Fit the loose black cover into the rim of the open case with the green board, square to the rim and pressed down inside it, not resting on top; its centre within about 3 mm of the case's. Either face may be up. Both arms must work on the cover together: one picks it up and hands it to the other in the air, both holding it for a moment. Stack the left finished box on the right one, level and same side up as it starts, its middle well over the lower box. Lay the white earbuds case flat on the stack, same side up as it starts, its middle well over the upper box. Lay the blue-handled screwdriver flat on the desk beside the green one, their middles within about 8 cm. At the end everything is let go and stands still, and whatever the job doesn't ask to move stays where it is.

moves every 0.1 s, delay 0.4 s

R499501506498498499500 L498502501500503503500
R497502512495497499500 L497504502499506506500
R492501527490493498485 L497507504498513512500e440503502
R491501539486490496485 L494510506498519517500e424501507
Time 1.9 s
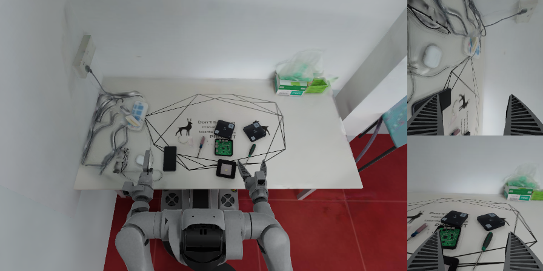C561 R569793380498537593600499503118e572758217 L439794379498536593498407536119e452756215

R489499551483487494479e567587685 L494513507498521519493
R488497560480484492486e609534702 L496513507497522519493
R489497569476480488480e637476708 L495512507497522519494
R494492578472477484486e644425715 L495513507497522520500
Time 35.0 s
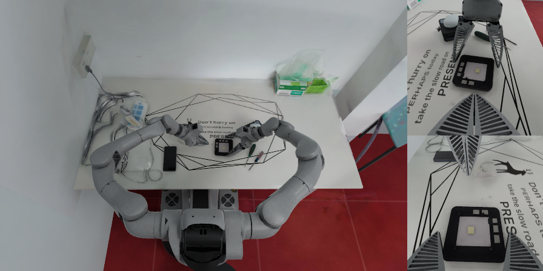C561 R542832418435576501503501600118e614725343 L514820415564576507511500401000e403726352

R529474498 L536506504
R542465498 L550509505
R548465499 L552509503
R550468500 L547508502
R543476499 L532512501
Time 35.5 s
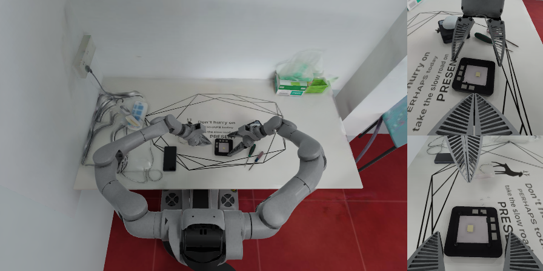C561 R547826418435576501503502600118e616723340 L521821417564576508512500401000e409727355

R536481499 L520517499
R524488499 L509515500
R515492500 L504510500
R506495500 L501505501
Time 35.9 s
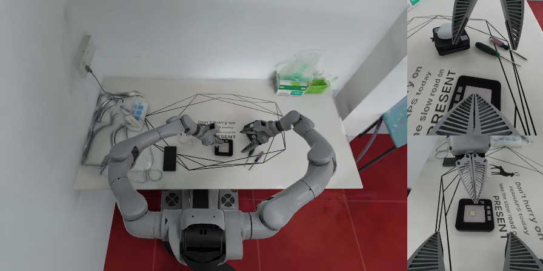C561 R565813417435576501504501600118e620719335 L538825418564576507512500401000e421731361

R501496501 L500502501
R499498501
Le499505499
Le499505499
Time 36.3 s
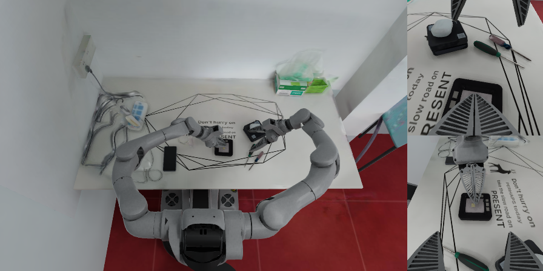C561 R572810417435576501504502600118e621719334 L541829418564576507511499401000e425733362

L500503497
hold
hold
hold
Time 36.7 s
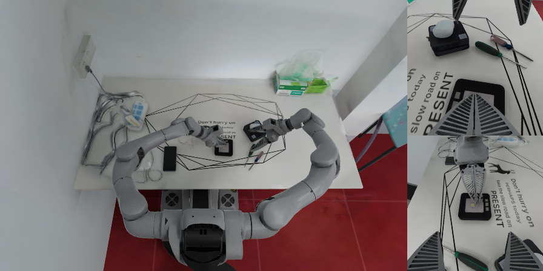C561 R572810417435576501504501600118e621719334 L541829418565576508511500401000e425734362

L498501500
L497503500
L497503500
L498502500
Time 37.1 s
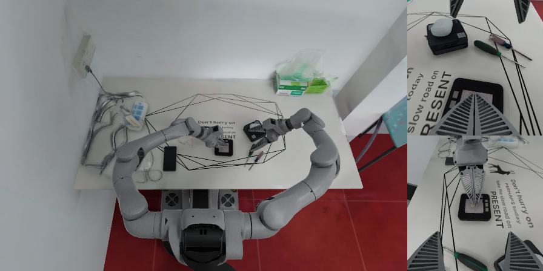C561 R572809417435576501503501600118e621719334 L541829418564576507511500401000e425734362

L499502499
L499503499
L498503499
L500500500
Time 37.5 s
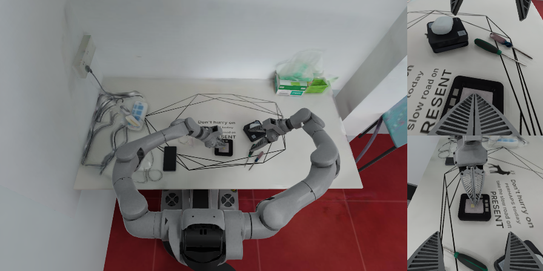C561 R572809417435576501503501600118e621719334 L540831418564576507512499401000e424735361

hold
hold
hold
L496480500
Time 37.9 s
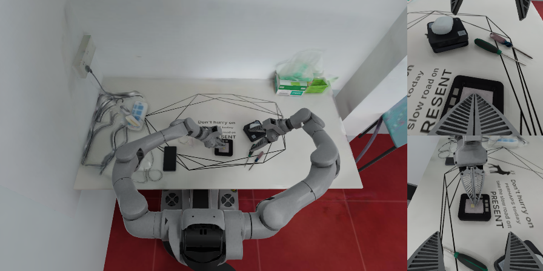C561 R572809417435576501503501600118e621719334 L540831418565576507512500401000e423734361

L493460500
L484448500500500499540
L474449498500500499540
L481469500501499500540
L493489502501499500540
L500498500500500500540
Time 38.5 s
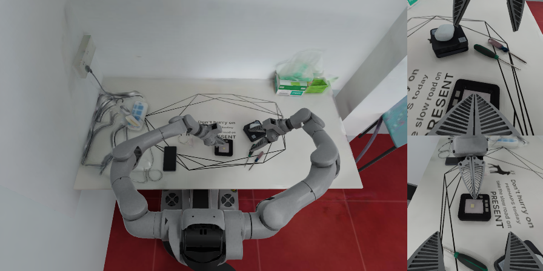C561 R572809417435576501503501600118e621719334 L537818417565576506511499401013e420730361

L501498501500500500540
L501498500500500500540
L501499500500500500530
L501499500500500499515
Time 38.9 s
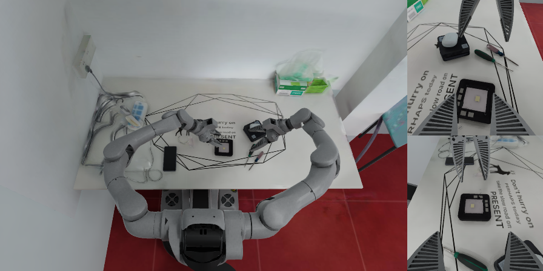C561 R572809417435576501503501600118e621719334 L532811417564576507512499401076e415725359

L501499500500500499505
hold
hold
hold
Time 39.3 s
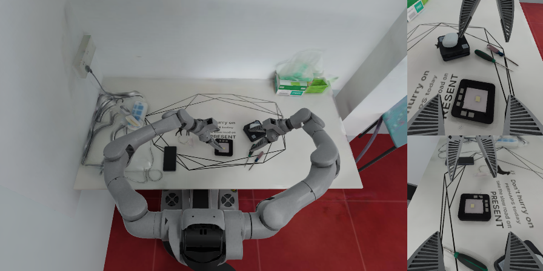C561 R572809417435576501503501600118e621719334 L532811417564576507512499401118e415725359

hold
hold
hold
hold
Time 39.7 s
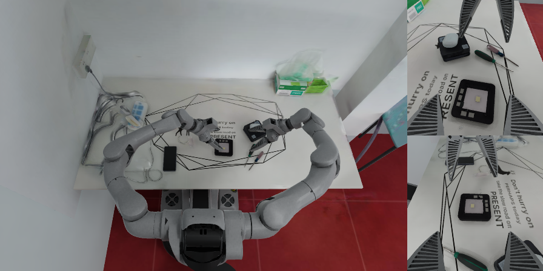C561 R572809417435576501503501600118e621719334 L532811417565576507512499401119e414725359

hold
hold
hold
hold
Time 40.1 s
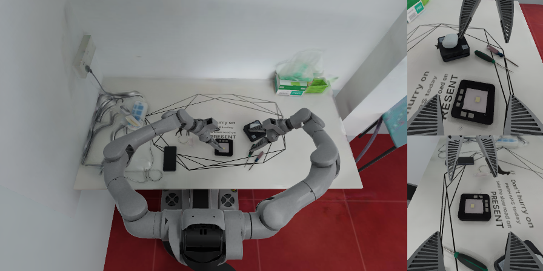C561 R572809417435576501503501600118e621719334 L532811417565576507512499401119e414725359

hold
hold
hold
hold
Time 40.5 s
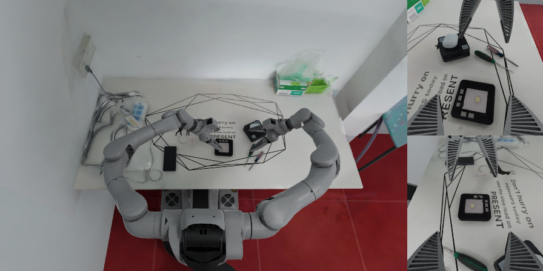C561 R572809417435576501503501600118e621719334 L532811417565576507512499401119e414725359

done
